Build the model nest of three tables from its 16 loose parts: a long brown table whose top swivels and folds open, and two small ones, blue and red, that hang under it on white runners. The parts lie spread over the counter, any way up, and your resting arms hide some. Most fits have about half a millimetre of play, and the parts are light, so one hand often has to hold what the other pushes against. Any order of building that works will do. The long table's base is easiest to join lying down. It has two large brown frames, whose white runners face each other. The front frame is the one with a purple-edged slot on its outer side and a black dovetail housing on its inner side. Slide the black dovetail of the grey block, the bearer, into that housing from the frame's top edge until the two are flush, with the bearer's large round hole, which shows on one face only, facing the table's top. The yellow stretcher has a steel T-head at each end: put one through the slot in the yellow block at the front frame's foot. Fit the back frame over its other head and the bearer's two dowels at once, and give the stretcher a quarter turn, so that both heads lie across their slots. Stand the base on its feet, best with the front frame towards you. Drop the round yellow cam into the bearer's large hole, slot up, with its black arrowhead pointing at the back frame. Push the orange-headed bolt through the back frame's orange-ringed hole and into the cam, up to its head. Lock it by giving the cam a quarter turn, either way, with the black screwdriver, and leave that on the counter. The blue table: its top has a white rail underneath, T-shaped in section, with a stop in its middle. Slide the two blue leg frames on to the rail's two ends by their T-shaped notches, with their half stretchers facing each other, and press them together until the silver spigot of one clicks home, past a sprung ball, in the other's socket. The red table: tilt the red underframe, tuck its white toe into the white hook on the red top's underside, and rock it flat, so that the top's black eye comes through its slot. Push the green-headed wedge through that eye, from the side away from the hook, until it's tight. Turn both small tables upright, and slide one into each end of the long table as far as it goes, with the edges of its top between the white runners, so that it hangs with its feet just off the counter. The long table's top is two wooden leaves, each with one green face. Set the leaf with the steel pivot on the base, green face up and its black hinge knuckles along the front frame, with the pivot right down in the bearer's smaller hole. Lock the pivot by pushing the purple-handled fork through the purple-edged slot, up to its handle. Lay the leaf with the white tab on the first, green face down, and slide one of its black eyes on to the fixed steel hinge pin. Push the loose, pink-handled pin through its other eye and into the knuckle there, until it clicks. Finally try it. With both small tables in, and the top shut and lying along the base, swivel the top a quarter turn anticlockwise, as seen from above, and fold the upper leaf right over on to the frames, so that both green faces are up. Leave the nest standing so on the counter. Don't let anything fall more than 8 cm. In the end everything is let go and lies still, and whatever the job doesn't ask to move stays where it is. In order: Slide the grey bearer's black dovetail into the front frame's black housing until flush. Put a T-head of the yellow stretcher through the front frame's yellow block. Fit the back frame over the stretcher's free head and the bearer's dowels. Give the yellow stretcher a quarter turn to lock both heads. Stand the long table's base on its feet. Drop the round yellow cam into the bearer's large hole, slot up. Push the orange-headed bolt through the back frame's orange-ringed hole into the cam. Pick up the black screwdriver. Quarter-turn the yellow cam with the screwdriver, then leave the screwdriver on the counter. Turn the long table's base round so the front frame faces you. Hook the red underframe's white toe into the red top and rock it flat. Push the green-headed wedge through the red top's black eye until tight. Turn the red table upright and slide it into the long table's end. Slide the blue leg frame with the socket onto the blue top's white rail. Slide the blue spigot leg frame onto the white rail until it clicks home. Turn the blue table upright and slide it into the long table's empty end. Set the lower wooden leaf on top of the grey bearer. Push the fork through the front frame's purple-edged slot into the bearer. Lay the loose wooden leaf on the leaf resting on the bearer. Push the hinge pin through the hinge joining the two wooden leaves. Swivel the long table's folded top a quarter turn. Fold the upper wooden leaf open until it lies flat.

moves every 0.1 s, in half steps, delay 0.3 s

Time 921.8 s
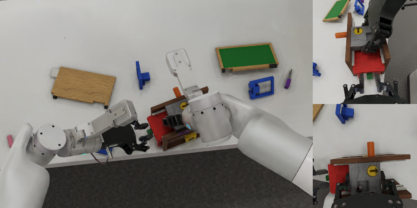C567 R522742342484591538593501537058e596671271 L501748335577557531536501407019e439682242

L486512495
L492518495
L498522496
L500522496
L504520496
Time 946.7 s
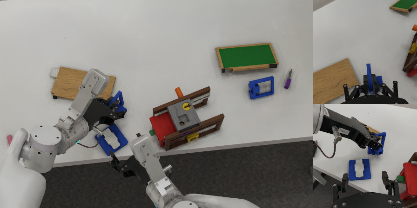C567 R488749325449543574582500557069e594691257 L480748354547561564581500441008e436683238

R496508498 L476498480502522498493
L469502483502518500493
L481500492502510502493
L486500495502508500493
Re501506492 L489498491502512498493
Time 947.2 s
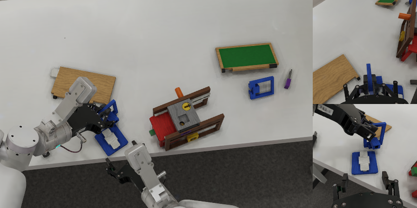C567 R485757324448543574582500558069e589694254 L476748349558560555569500428008e434680240

Re501506492 L485502491502512500493
R502504498 L489500491504510500493
L489500491502510500493
L489500491502510500493
L492498499502506500493
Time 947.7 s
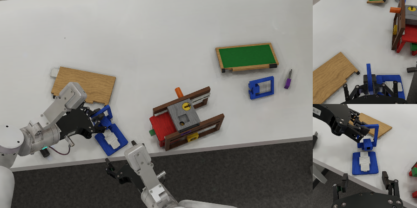C567 R485757324448543574581500558069e589694253 L472748346564558550562500421008e435679242

hold
hold
hold
hold
R493506511
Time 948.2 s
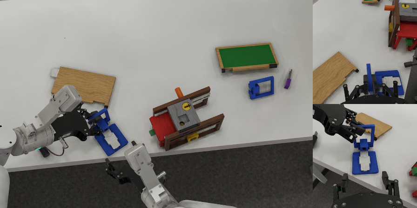C567 R485757324448543574581500558069e588695253 L471748345567557547557500418008e437678243

R488510521
R486506519
R487502517
R489502515
R489502515
R491502513
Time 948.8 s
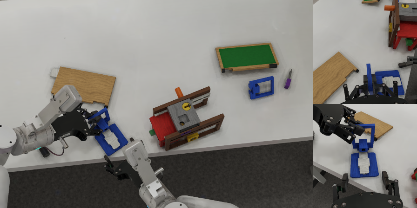C567 R484760327448544573581500558069e585695253 L471748345567557547557501418008e437678244

R491502511
R491500511
R491500509
R496500506500502502460
R498500502500502502460
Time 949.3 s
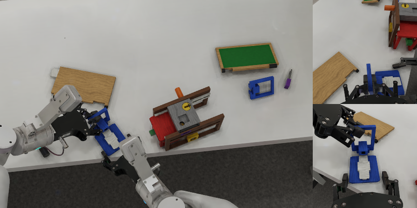C567 R482761330448543573581500558069e581694253 L471748345567557547557501418008e437678244

R498500498500500502460
R498500498500500500460
R500500498500500500460
R500500500
hold
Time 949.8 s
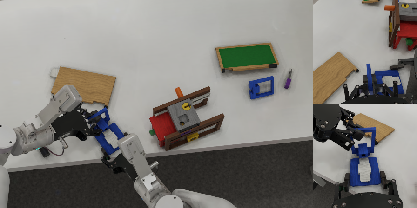C567 R481761331448543574582500558061e580694253 L471748345567557547557501418008e436678243

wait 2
L504504496
L509506493500498502493
L505510490
L501510490
L500508494
L502504494
L502502494
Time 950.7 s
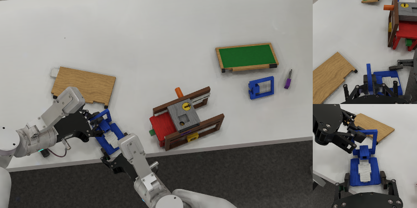C567 R481761331448543574582500558061e580694253 L472749344566558548558502418008e435678242

L502502494
L502504494
L502504494
L502502494
L502502496
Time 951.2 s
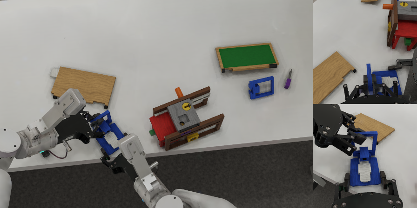C567 R481761331448543574582500558061e580694253 L472749344566558548558502418008e434679241

L504502498
L504502498
L502502496
L502502494
L505502490
L507502491
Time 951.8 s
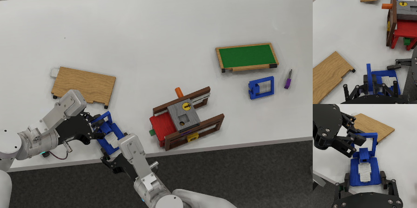C567 R481761331448543574582500558061e580694253 L473749343566558548558502418008e434679240

L507502489
L507500487
L507502487
L507502489
L504500494
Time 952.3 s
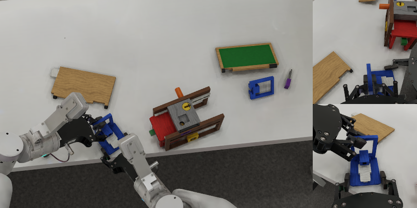C567 R481761331448543574582500558061e580694253 L474749341566558548558502418008e432679239

L502500496
hold
hold
R500500500500500500514
R500500500500500500511
